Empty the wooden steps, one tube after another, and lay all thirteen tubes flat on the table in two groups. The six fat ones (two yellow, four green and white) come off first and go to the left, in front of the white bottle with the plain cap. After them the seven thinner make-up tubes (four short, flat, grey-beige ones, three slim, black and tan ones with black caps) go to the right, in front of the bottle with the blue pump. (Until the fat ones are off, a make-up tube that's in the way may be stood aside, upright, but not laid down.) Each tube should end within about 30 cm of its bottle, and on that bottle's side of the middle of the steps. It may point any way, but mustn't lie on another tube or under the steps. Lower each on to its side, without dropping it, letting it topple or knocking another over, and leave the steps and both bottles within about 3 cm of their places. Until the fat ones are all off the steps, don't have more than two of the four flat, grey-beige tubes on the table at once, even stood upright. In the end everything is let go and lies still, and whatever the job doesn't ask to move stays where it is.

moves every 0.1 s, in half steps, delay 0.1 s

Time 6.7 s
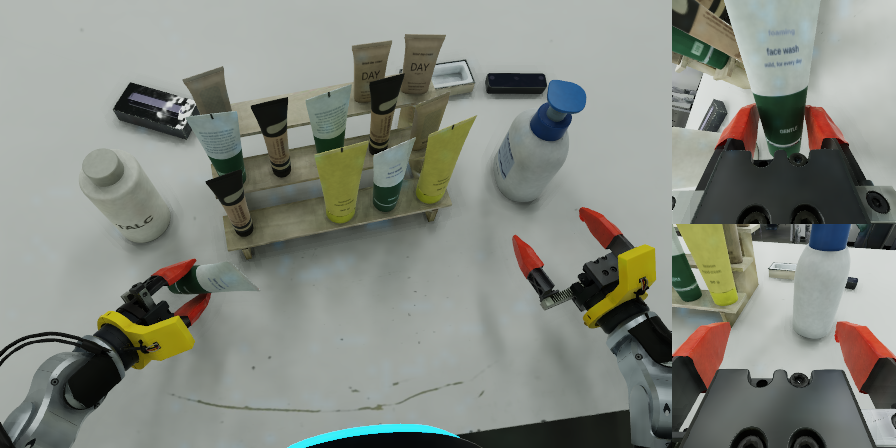C565 R561638314462518591592502538087e571632228 L455645298552548571529568433037e427612224

L379508459477538557490
L372508448473534557490
L370508434463528557490
L372506424459524555490
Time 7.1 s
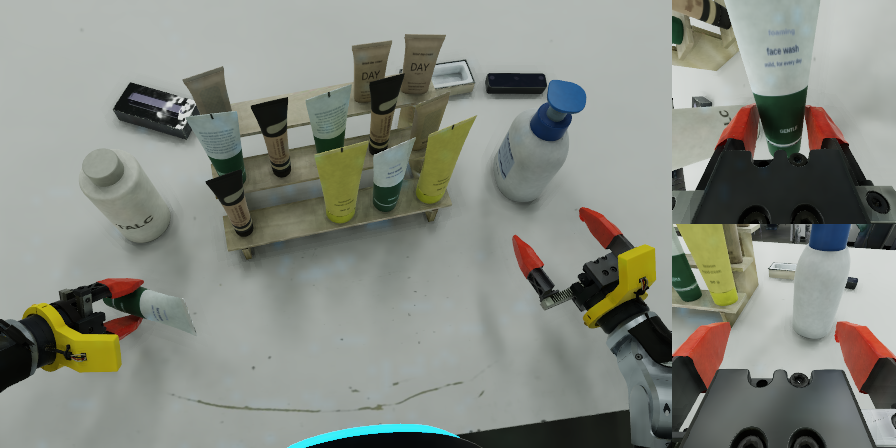C565 R561638314462518591592502538087e571632228 L437646290548573548488560421037e426607228

L377502419456518552490
L383502418454514552490
L397506422451512553490
L408510425449512553490
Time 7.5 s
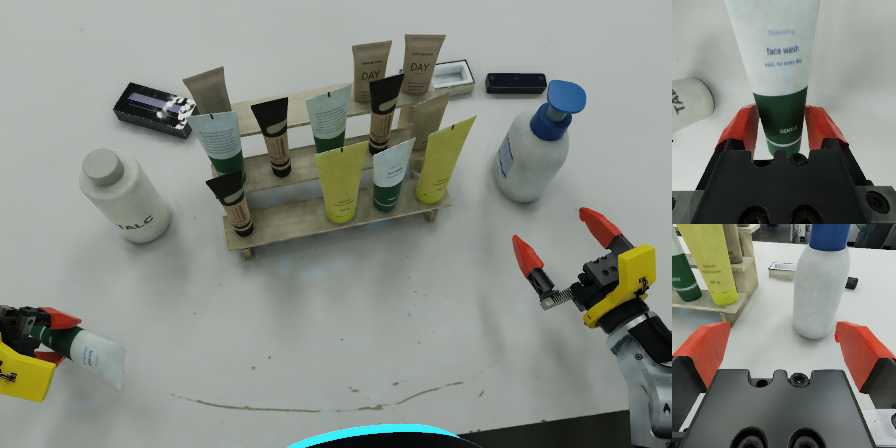C565 R561638314462518591592502538087e571632228 L420646279527594522462531413037e426605234

L428524439449514553490
L441532451449514553490
L459538465461510541490e502492512
L469538477475504529490e502494510
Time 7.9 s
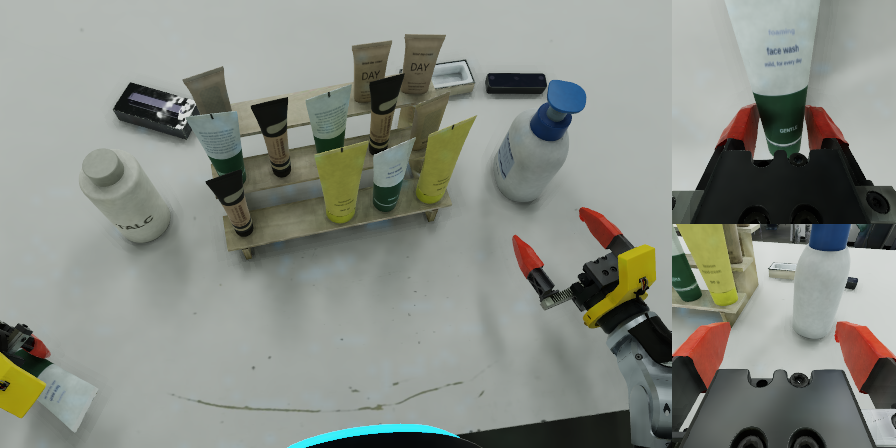C565 R561638314462518591592502538087e571632228 L412650272500600494446495416037e427604238

L479534481485496516490
L482524485493492509490
L487512492499492504490
L485506492499492504490
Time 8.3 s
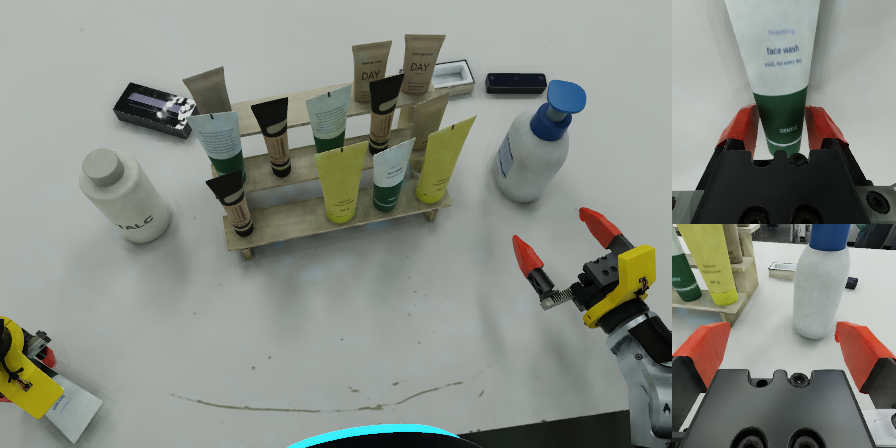C565 R561638314462518591592502538087e571632228 L411656271495599489444488418037e427604239

L485502492499490504516
L485498494499490504516
L485496494500490502511
L487496494500492502500
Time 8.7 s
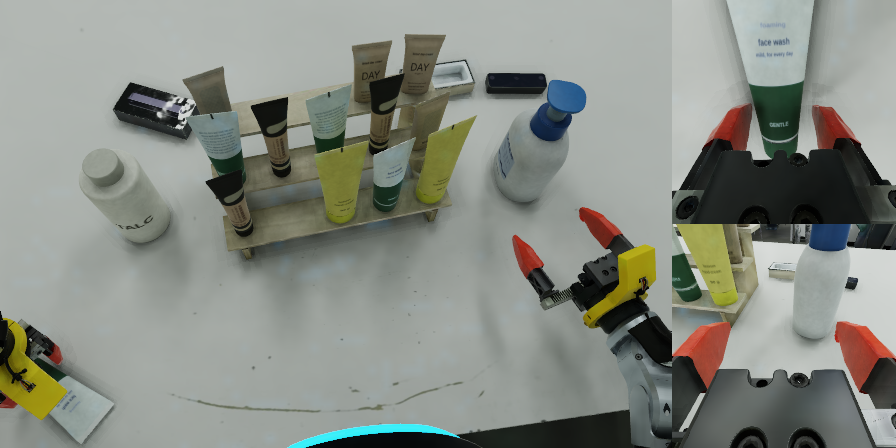C565 R561638314462518591592502538087e571632228 L411656271494599489445487418051e427604240

L487496494502492502500e499488496
L487496492499492504500e499486496
L489498492499494504500
L496500497
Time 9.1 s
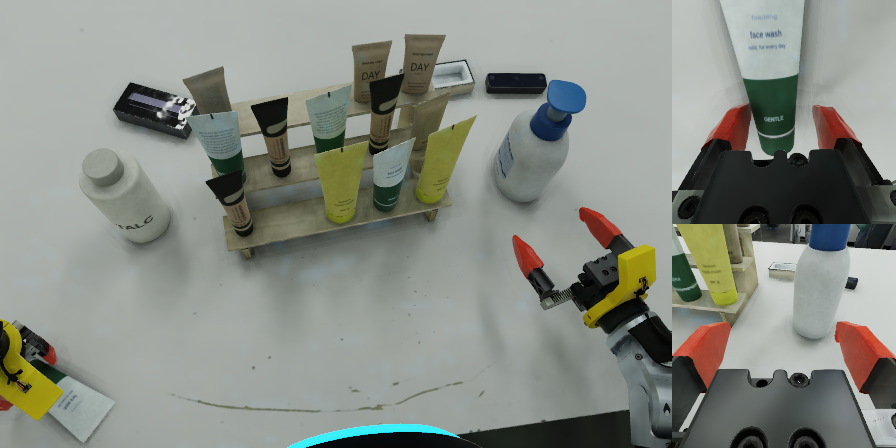C565 R561638314462518591592502538087e571632228 L409656270492599488447486417051e427603239

hold
hold
hold
hold
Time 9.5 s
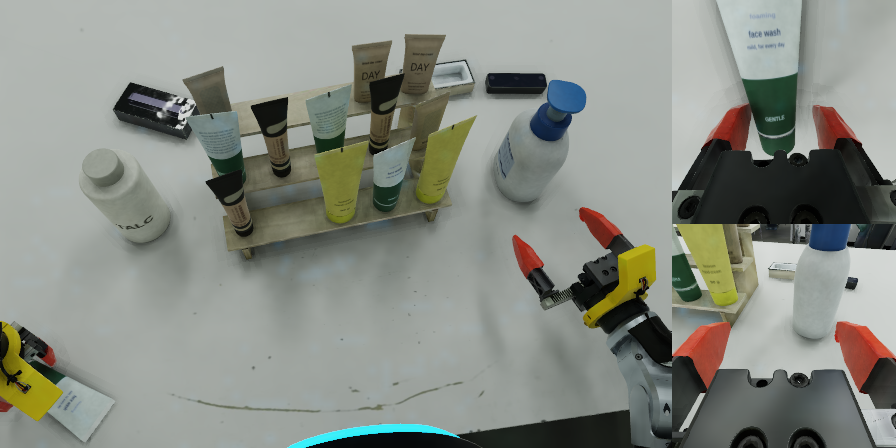C565 R561638314462518591592502538087e571632228 L409656270492599488447486416051e427603239

hold
hold
L500478500
L500458500
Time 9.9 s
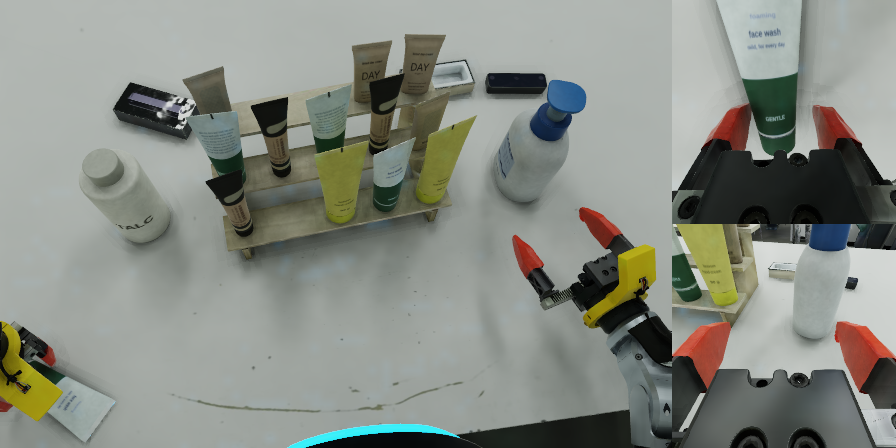C565 R561638314462518591592502538087e571632228 L409655270493599489448487416051e427602239

L515446510508492485500
L535448522519486470500
L568468545529478456500
L594488563536474449500
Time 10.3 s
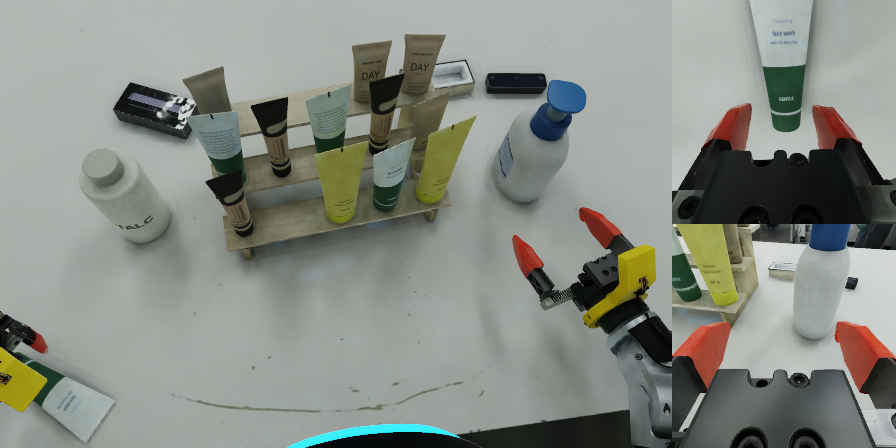C565 R561638314462518591592502538087e571632228 L413647273506600498454500411051e427600238

L615504580539474445500e498496488
L619504585539472445500e500498490
L620504577532468446500
L625506572531466444500
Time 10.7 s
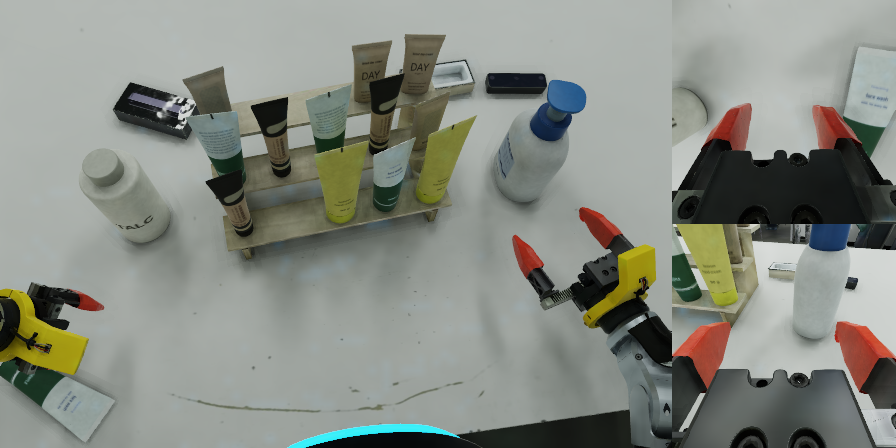C565 R561638314462518591592502538087e571632228 L433648286535591523474533409051e426600235

L627498568529462442500
L626490564527458439500
L623482555524456437500
L618476546520454436500
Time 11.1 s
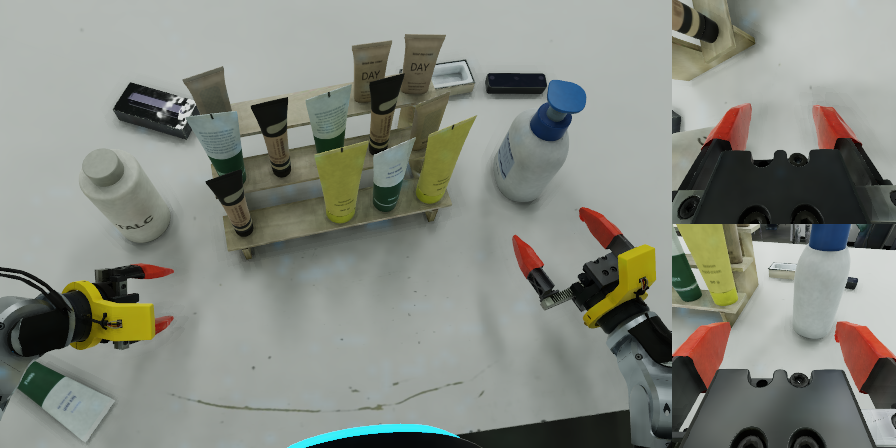C565 R561638314462518591592502538087e571632228 L454648297555569548511550414051e426602234

L612472537518454438500
L609468531516454438500
L601464526514454437500
L598462523512454437500
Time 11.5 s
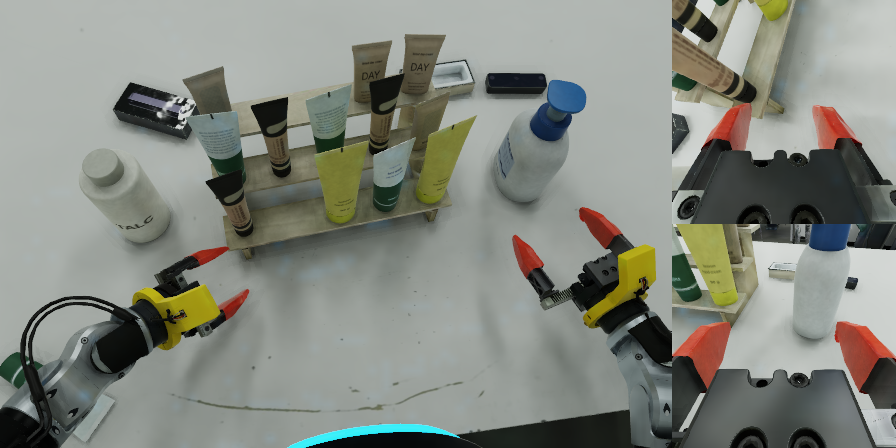C565 R561638314462518591592502538087e571632228 L473645303558542570553545428051e428610235

L590462522511454439500
L586462519511454439500e546602519
L576466522511454439500e564608518
L567466526513454439500
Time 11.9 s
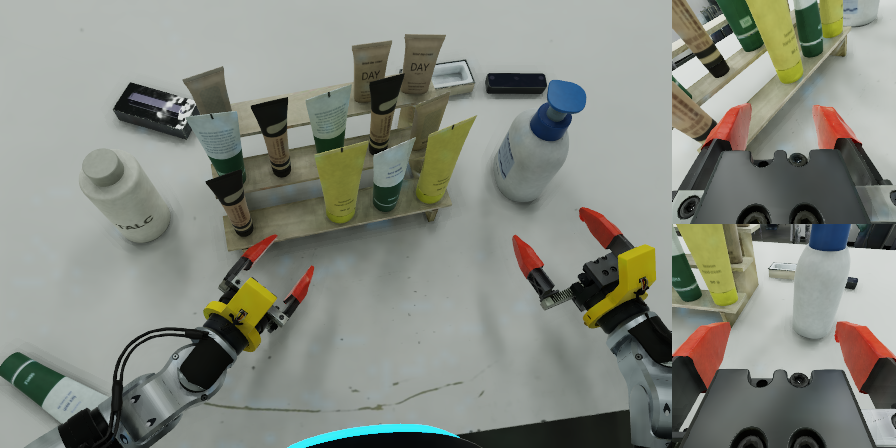C565 R561638314462518591592502538087e571632228 L490640306547518586584520450051e435624239

L546472541513460453500
L531490551509466465500
L517496535507482481500
L508494515507492491500
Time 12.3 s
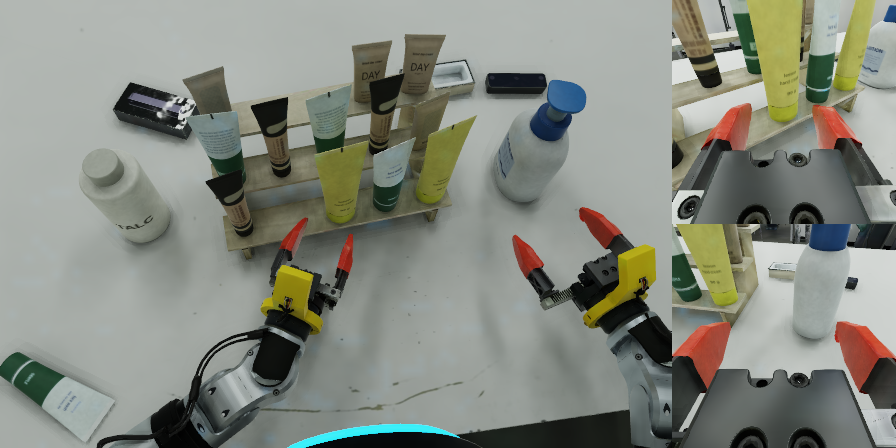C565 R561638314462518591592502538087e571632228 L497639314530505595595500470051e446636242

L504488501506498499500
L509486497506502499500
L511486496504502499500
L511486496507504497500
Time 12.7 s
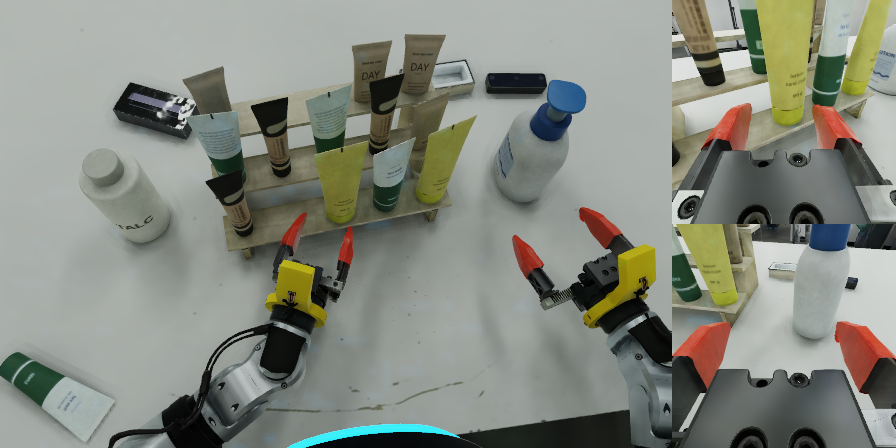C565 R561638314462518591592502538087e571632228 L496639315529504596596501471051e448637243

L509488495
L507492497
L504498499
hold
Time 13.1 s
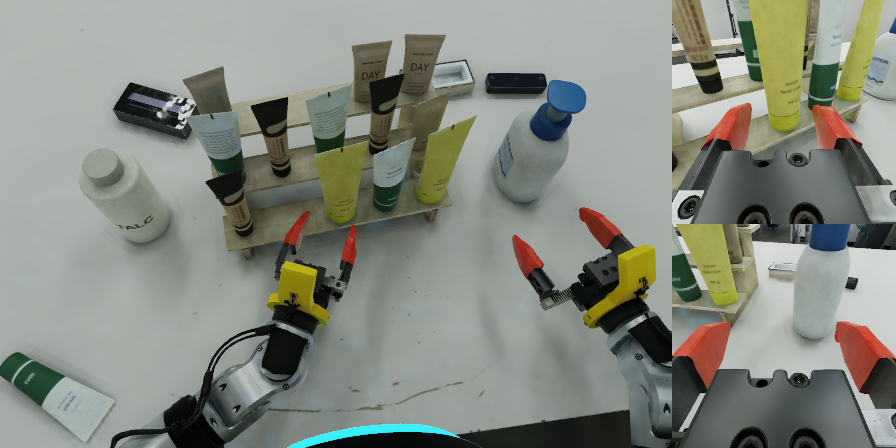C565 R561638314462518591592502538087e571632228 L497637314529502596596501471051e448637243

hold
hold
L506500517
L511498536
L513500548
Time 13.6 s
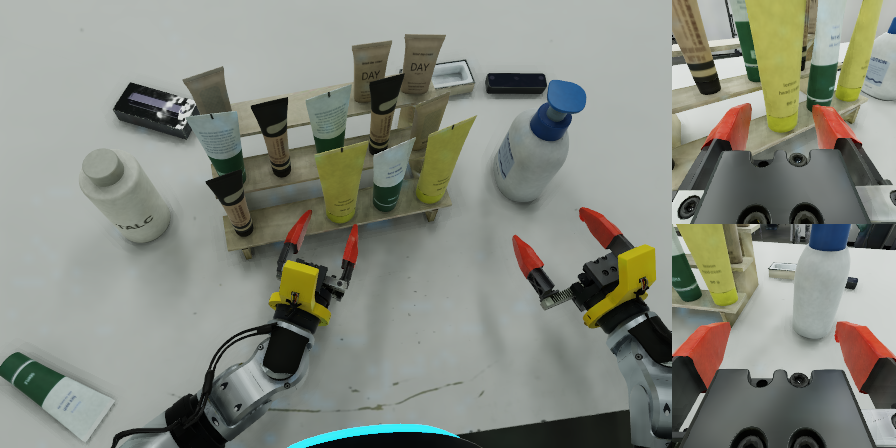C565 R561638314462518591592502538087e571632228 L499637316531501595595501469051e450637245

L508502552
L504504543
L499502536
L497500522498498500479
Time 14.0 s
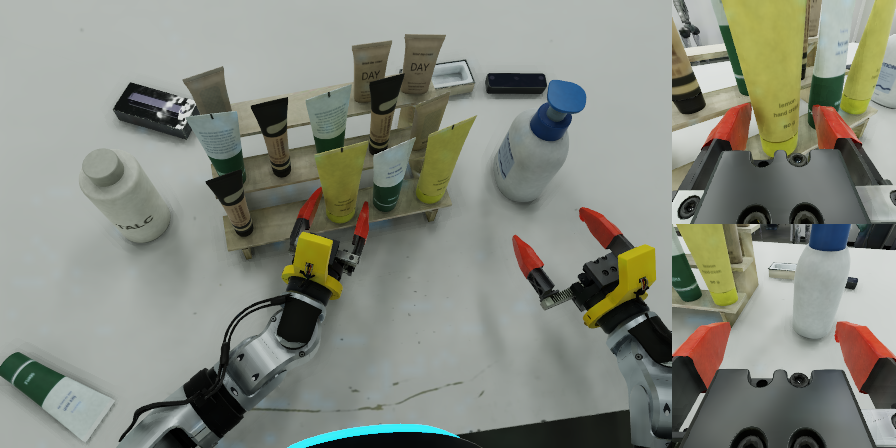C565 R561638314462518591592502538087e571632228 L501638323530502595595502470051e454637250

L494498513498498500479
L495496505498498498488
L495496505498498498493
L497496506500498498493
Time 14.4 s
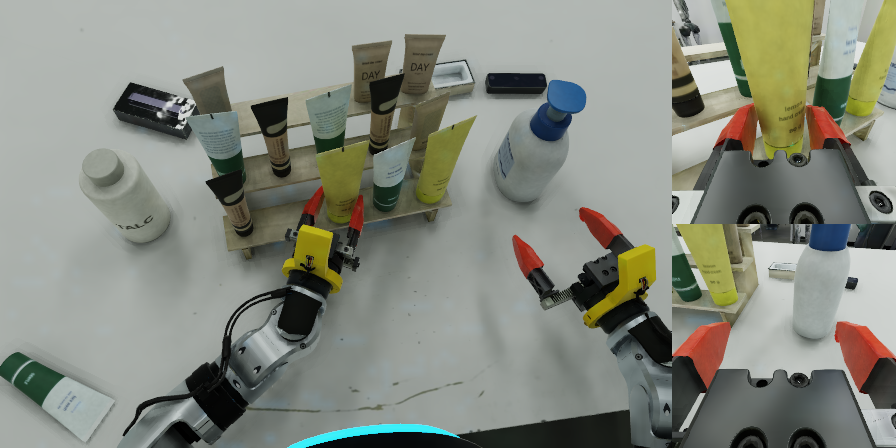C565 R561638314462518591592502538087e571632228 L501638324530502595595502470039e454636250

L497496506500498498493
L497490504
L498482502
L498472498
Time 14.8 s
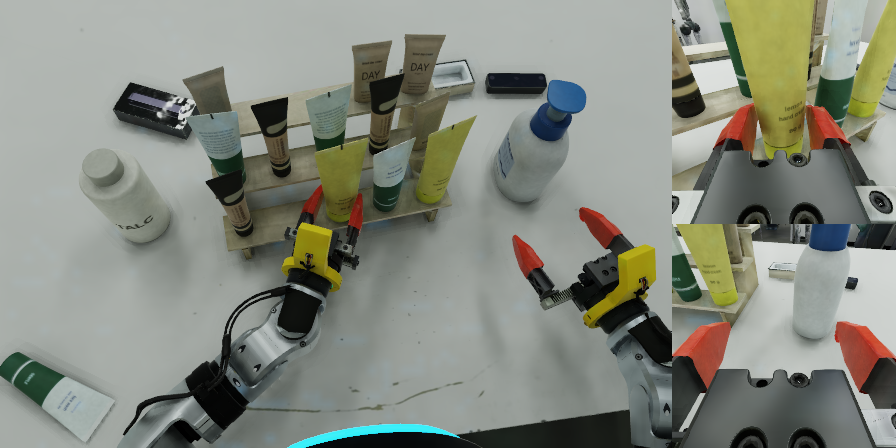C565 R561638314462518591592502538087e571632228 L501637325530503595595501470039e454636251

L499464496
L496474497
L498484498
L498492500
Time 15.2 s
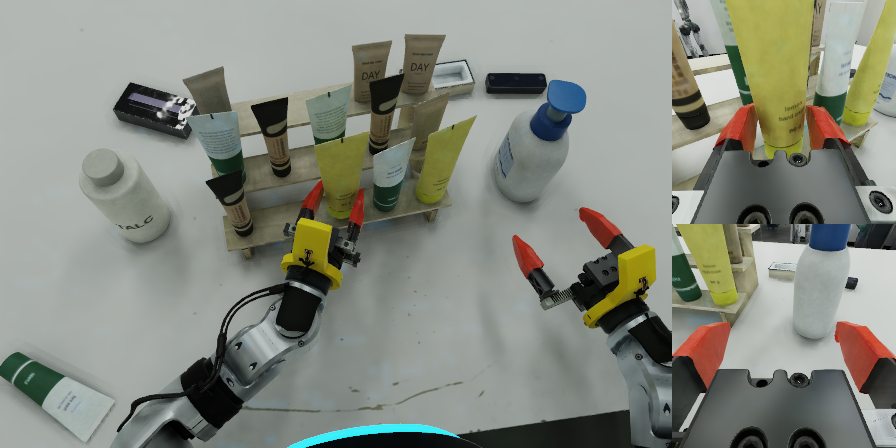C565 R561638314462518591592502538087e571632228 L501634324530503595595501470039e453635251

L498494502
L500494502
L500494502
L498496502
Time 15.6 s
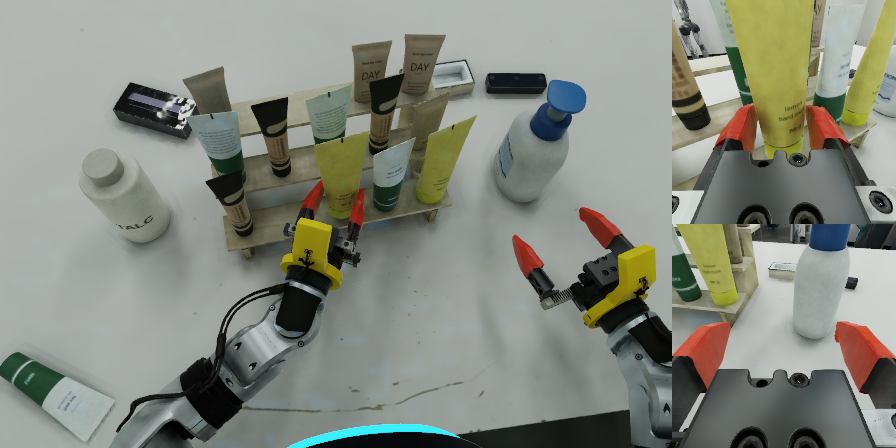C565 R561638314462518591592502538087e571632228 L501633324530502595595501470039e453635251

hold
hold
L493498479490510511490
L484500457481520521490
L478508442467532533490
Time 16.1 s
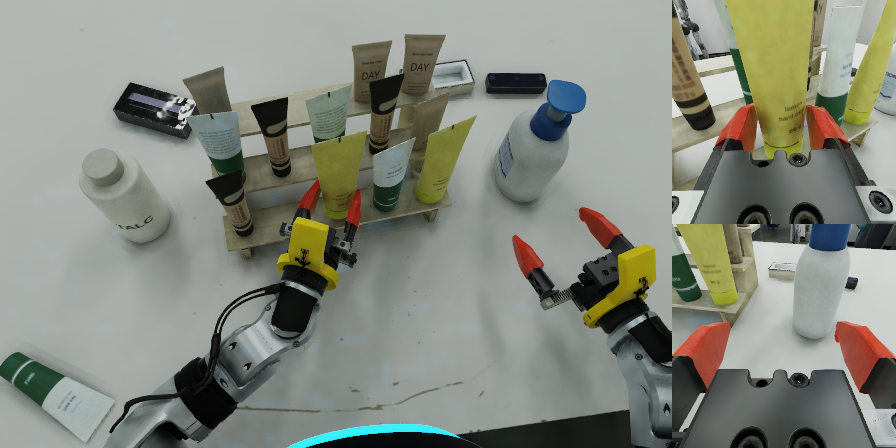C565 R561638314462518591592502539087e571632228 L498633322532508594594505467039e449632251

L483514439458542538490
L476524434451546541490
L468532428449546543490
L457538421447542543490
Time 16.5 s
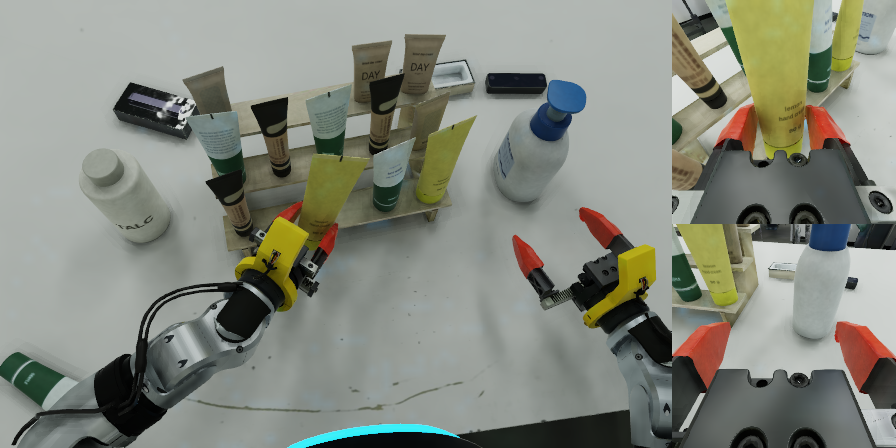C565 R561638314462518591592502538087e571632228 L492635311548540578580516442039e436619250

L450540418447542543490
L441542412445538542490
L437540409443536544490
L432540399439530543490
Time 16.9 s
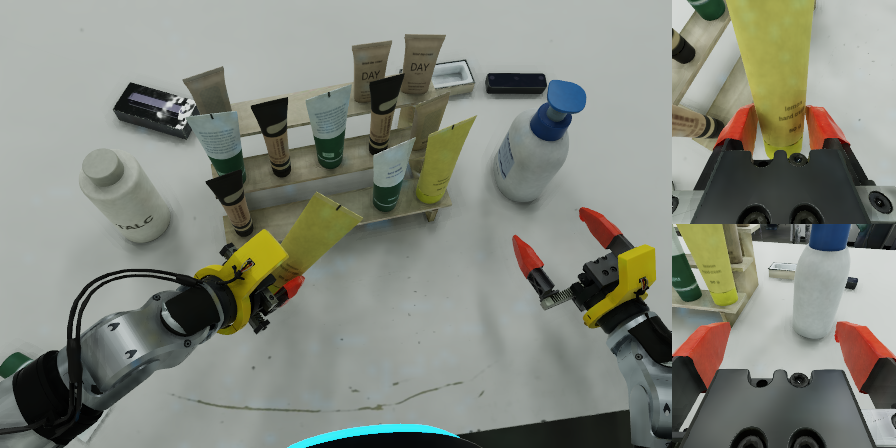C565 R561638314462518591592502538087e571632228 L483639297550572549558514420038e430606247

L425538392435526545490
L418532386435518545490
L418524386434512547490
L422522389437504543490
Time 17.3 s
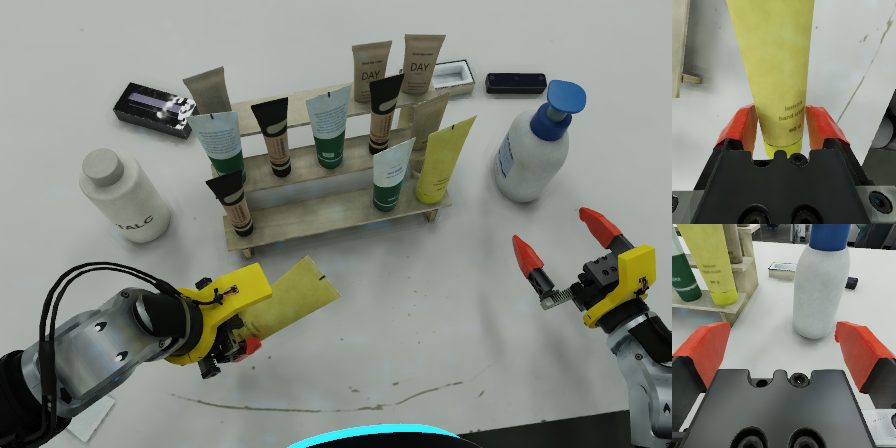C565 R561638314462518591592502538087e571632228 L472642279533594511543496410038e429597246

L429520396441500540490
L440532416450494533490
L451542434460494526490
L469550463473494516490
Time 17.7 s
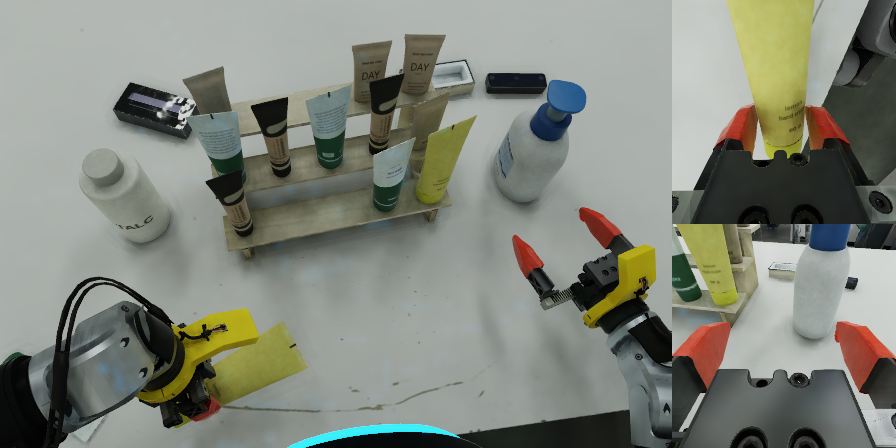C565 R561638314462518591592502538087e571632228 L463646264514598483543479412038e429595247

L480552483484494510490
L488542496493494505490e501504504
L490530500499494504490e502494502
L493520493496494501490
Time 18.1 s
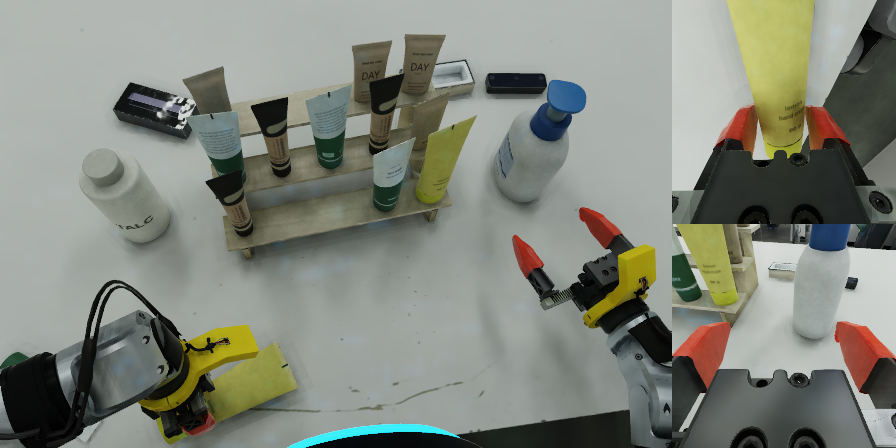C565 R561638314462518591592502538087e571632228 L461653263510598481544479413038e430596248

L496518487492494499490
L495510495494494501520
L493508495496494501520
L491506495495494503513
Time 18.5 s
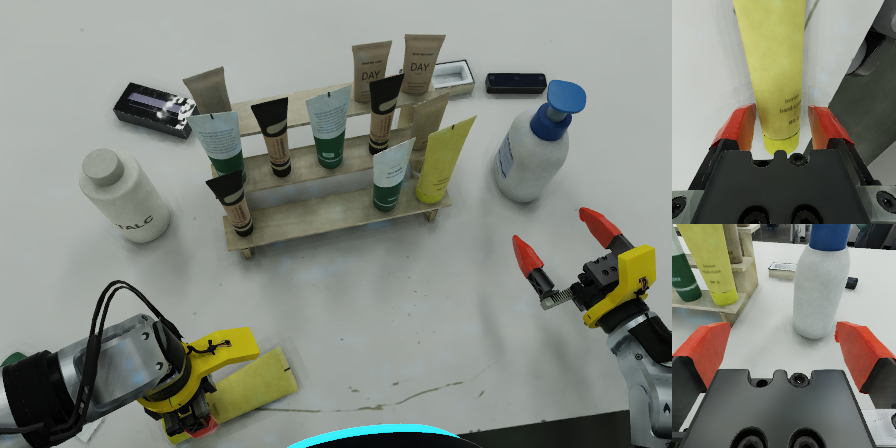C565 R561638314462518591592502538087e571632228 L462654263511597479544477413055e430596248

L491506495496494501500
L493504495496494501500
L495504495
L496502497
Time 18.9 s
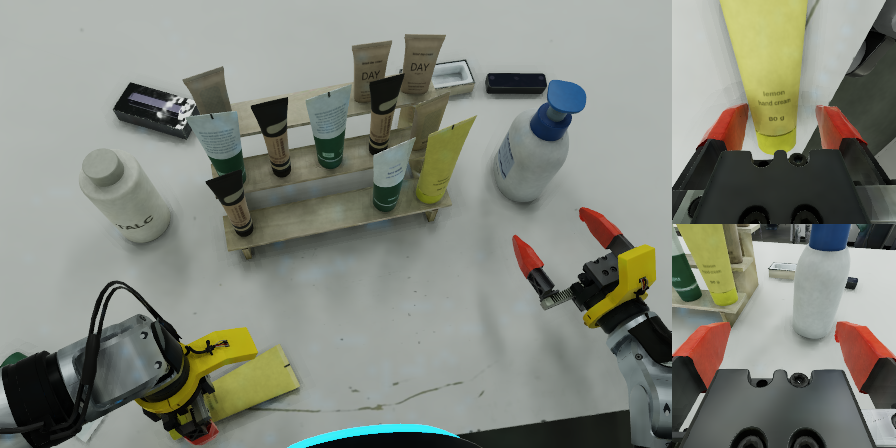C565 R561638314462518591592502538087e571632228 L461655262511597478545476414056e430596247

hold
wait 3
L500480500
L500460500
L508442513504504499500
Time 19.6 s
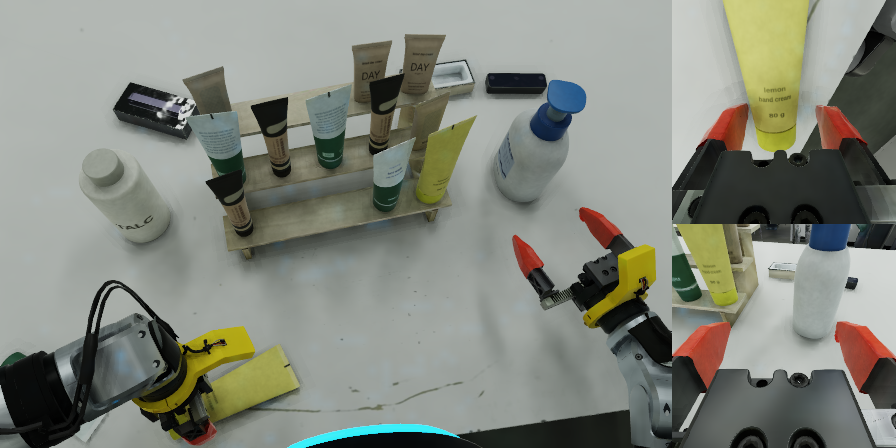C565 R561638314462518591592502538087e571632228 L460652262510597478547476415056e430594248

L518436525509506497500
L537454560521512495500
L551474589529516494500
L562486611540512490500e532494553
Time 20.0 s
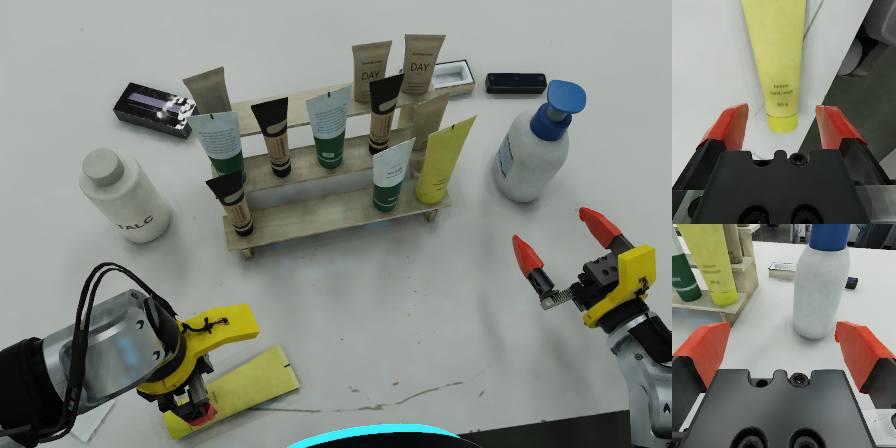C565 R561638314462518591592502538087e571632228 L466644269511598485540481410056e432591251

L562486625550508487500e532496545
L565484619554496478500
L567484615557490472500
L564472609560478467500
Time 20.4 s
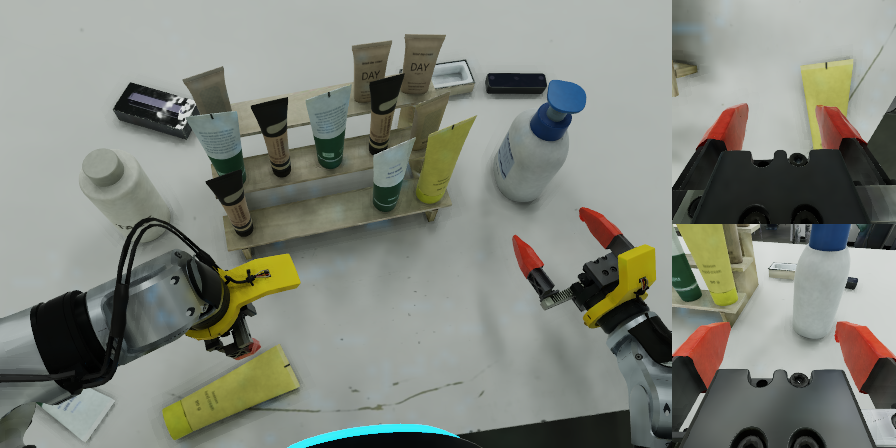C565 R561638314462518591592502538087e571632228 L475644289520597515539506408056e437594258

L560462600560472465500
L552456585556466462500
L549452578557464460500
L546448572555462458495
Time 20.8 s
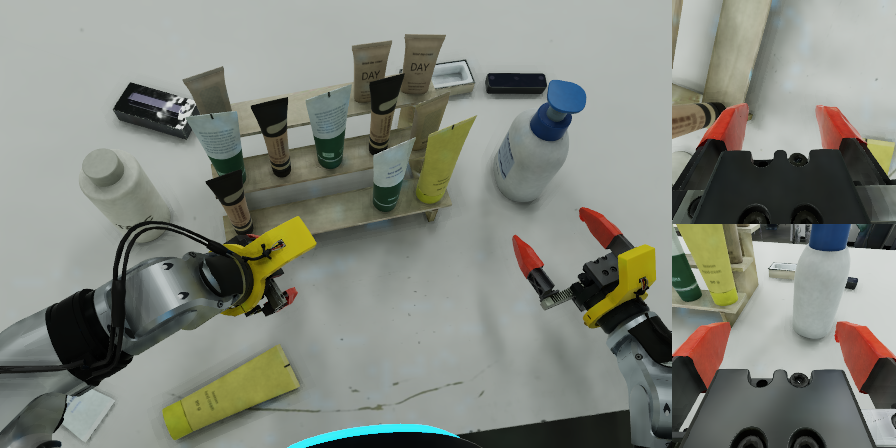C565 R561638314462518591592502539087e571632228 L483642304530582548559523423056e437602259

L542448567555460456495
L539444563555460456500
L536444558555458456500
L530442557557456456500
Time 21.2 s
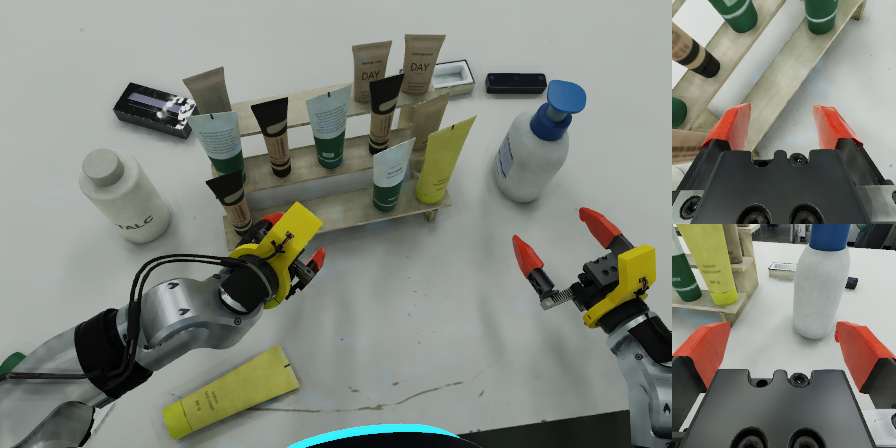C565 R561638314462518591592502538087e571632228 L491638313532557575581525447052e440613258

L526442555557456456500
L520442552557456456500
L515448549555454458500
L509460548552456461500
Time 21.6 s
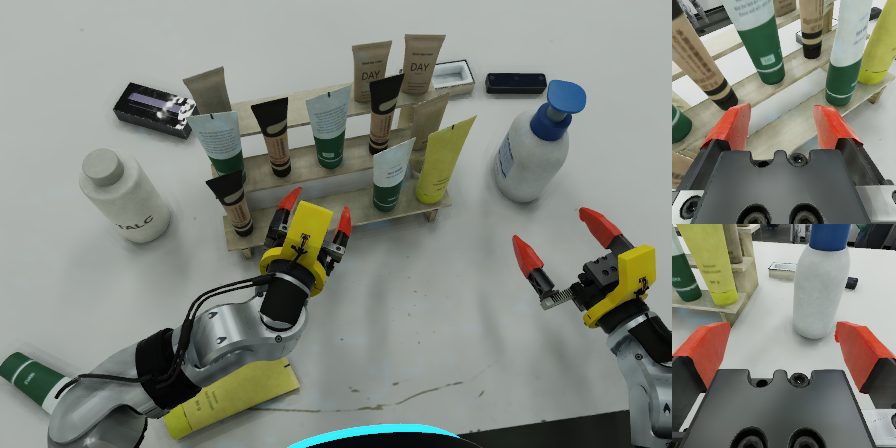C565 R561638314462518591592502538087e571632228 L496633321520526595596513476052e448625258

L507466548550460463500
L501474531536474477500
L498478514522488491500
L500480502510498498500
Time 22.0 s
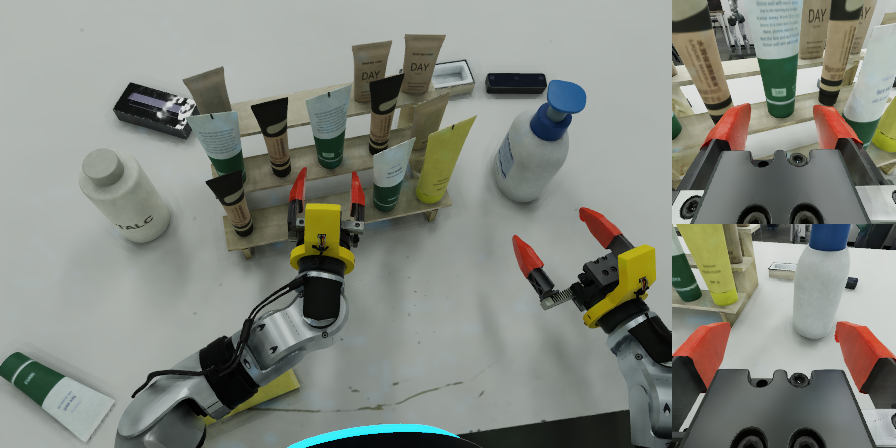C565 R561638314462518591592502538087e571632228 L496631328503505600600502496052e456632258

L506484499506500499500
L508484499507502497500
L506484499506502499500
L506486499
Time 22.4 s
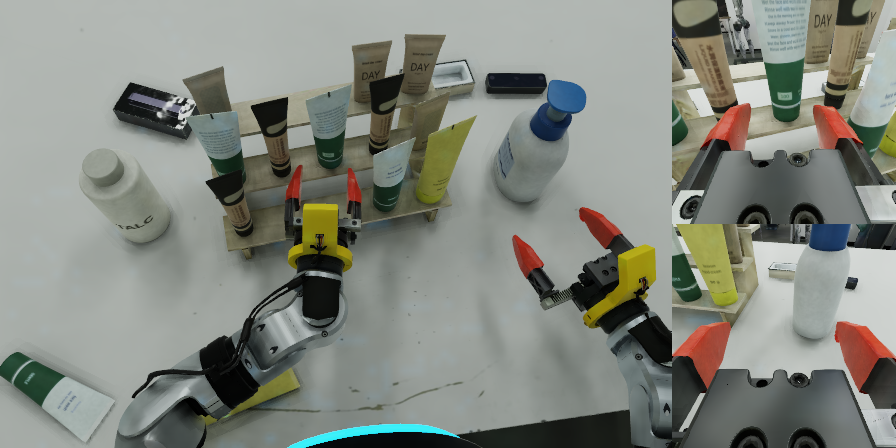C565 R561638314462518591592502538087e571632228 L495630328503503600600502497052e456632258

L506490499
L504494499
L502496500
hold
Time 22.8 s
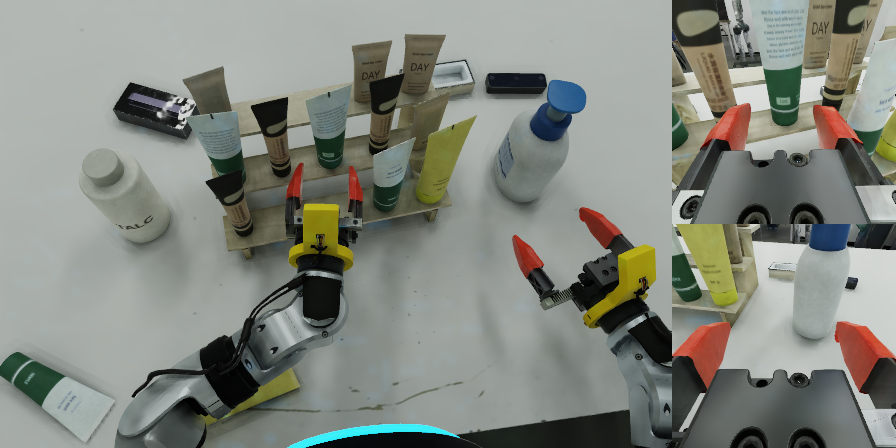C565 R561638314462518591592502538087e571632228 L496629328503502600600502497052e456632258

hold
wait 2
L501500518
L504500539
L502502551
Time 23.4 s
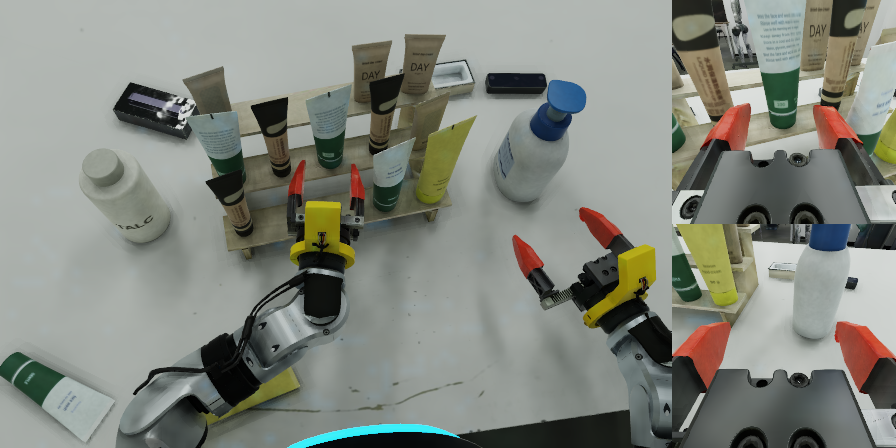C565 R561638314462518591592502538087e571632228 L497628330505501600600502495052e458631259

L496504554
L493504544
L493504535
L493502519498498498475
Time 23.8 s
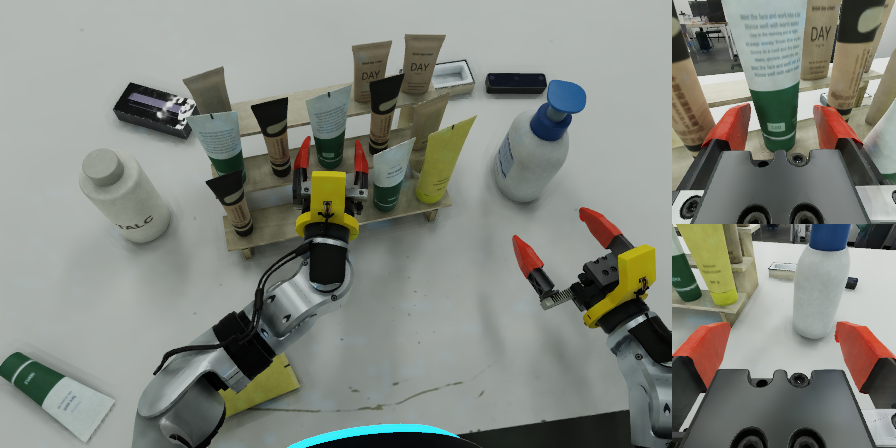C565 R561638314462518591592502538087e571632228 L497629338504502600600502496052e461629262

L495500509498498498475
L497498504500498498486
L497498504500498498492
L497498504500498498492
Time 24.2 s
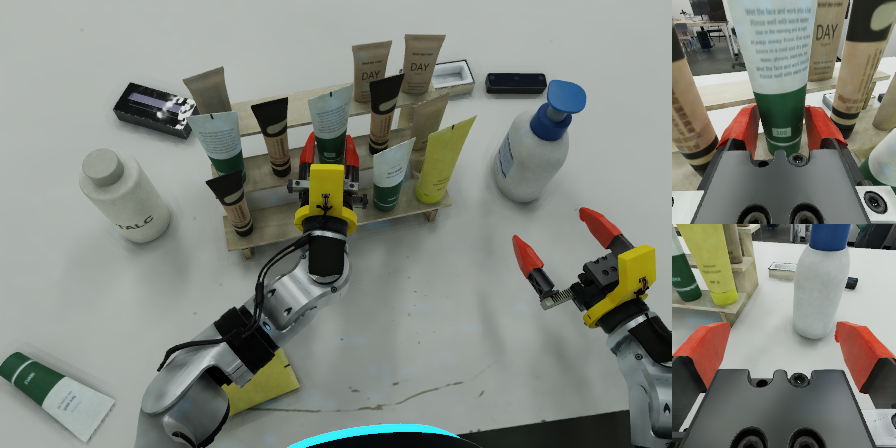C565 R561638314462518591592502538087e571632228 L497629339504502600600502496036e462629263

L496498501500500498493
L498490502
L500484500
L500476498
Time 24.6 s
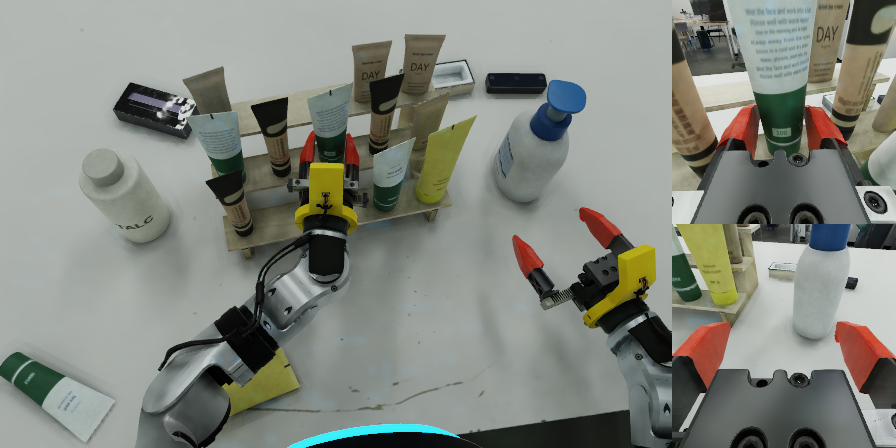C565 R561638314462518591592502538087e571632228 L497628339504502600600501496036e462629263

L499470494
L499476496
L500488498
L498496500
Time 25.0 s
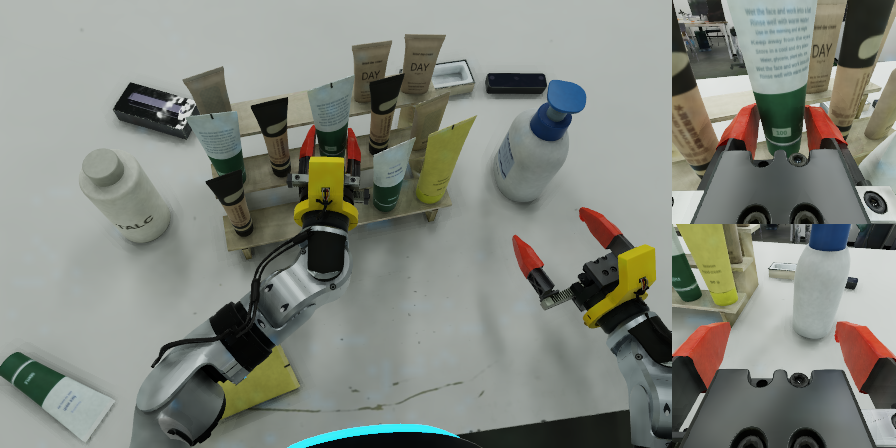C565 R561638314462518591592502538087e571632228 L497625338505502600600501495036e461628264

L498496500
L498496500
hold
hold
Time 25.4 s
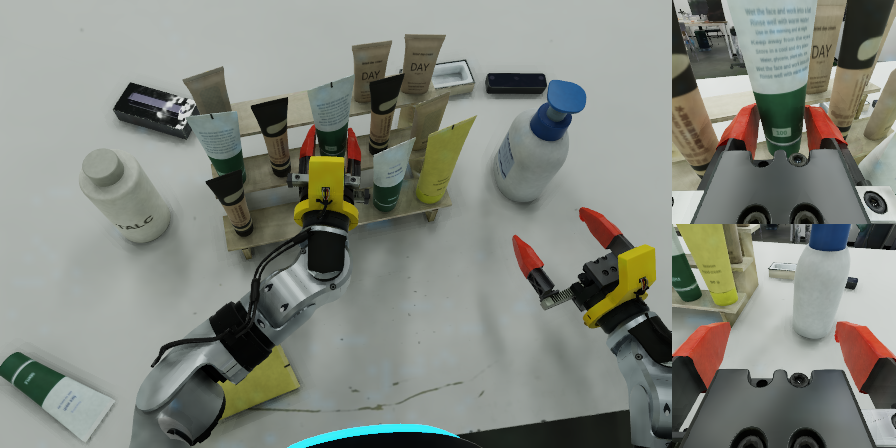C565 R561638314462518591592502538087e571632228 L497625338504502600600501496036e460628263

hold
L499492478
L499484455498500502490
L497482425489508504490
L496488408483514507490
L482500402470528512490
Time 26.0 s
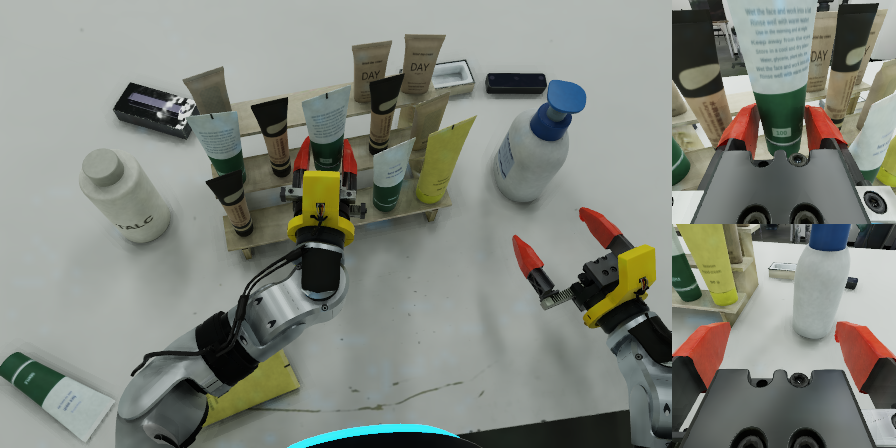C565 R561638314462518591592502538087e571632228 L495621328506506600600503494035e453626260

L476514403459538516490
L461532411450544521490
L461546413444548520490
L449554423442546520490
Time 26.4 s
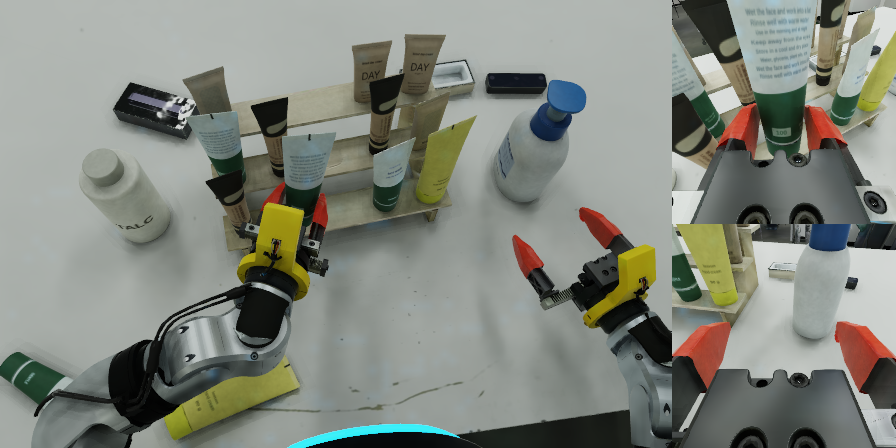C565 R561638314462518591592502538087e571632228 L487625313525533591595511470035e439619253

L444554429445544518490
L441552438447538516490
L435548448451532515490e473454453
L430544455453526515490e485464465
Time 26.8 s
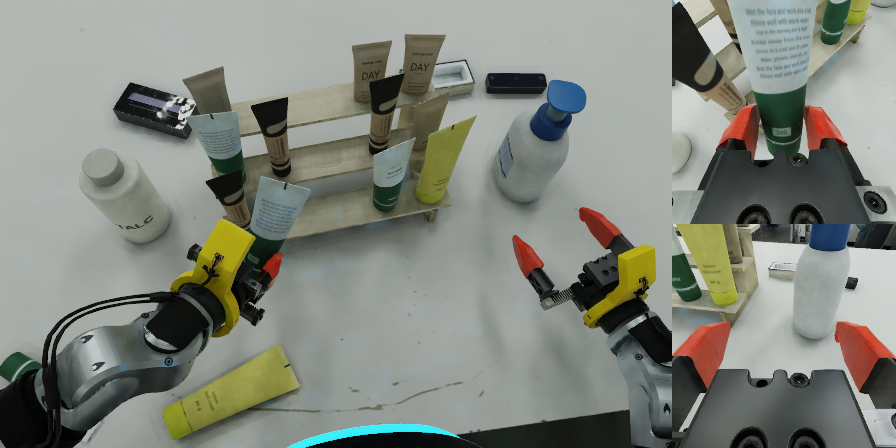C565 R561638314462518591592502538087e571632228 L477633301540562567582508444035e429607243

L421542462457522518490
L407538470458514522490
L404536469459510520490
L391538469456502524490
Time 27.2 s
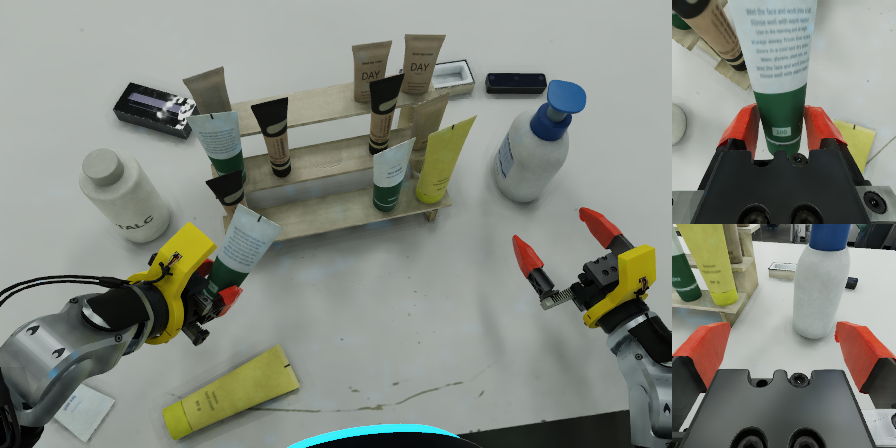C565 R561638314462518591592502538087e571632228 L465638295541580544573501431035e427601239

L379536471458498526490
L368532476457492528490
L356532476457486532490
L353528480459480532490
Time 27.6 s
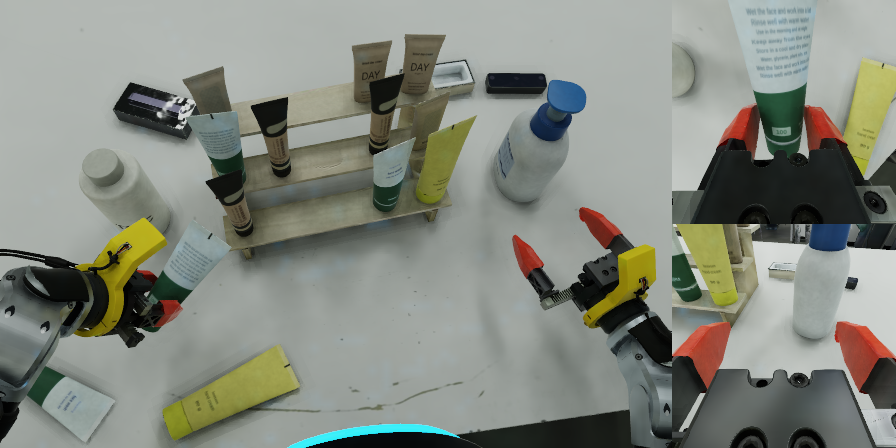C565 R561638314462518591592502538087e571632228 L446641292528593525573496431035e427597240

L353526480461476532490
L363528481463476531490
L371528482467476531490
L395538484472478526490
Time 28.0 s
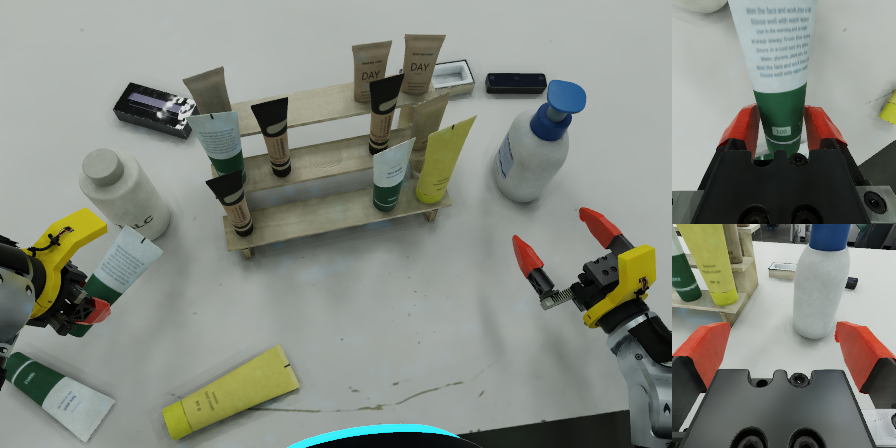C565 R561638314462518591592502538087e571632228 L426644291510599508580497440035e429597245

L413544487476480523490
L445548490484486514490
L463548490491490509490
L475538488495492505490
